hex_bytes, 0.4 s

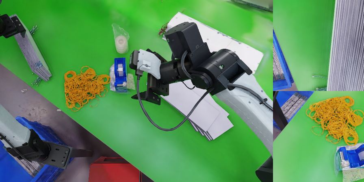R 2 486 205, -77 63 4, 6 1 100, 98. L -486 577 412, -20 98 10, 79 10 60, 98. Camera 734, 0 94 34, 100 0 0

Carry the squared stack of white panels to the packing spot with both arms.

8008008008008008000018047F47FE7F58077F8000
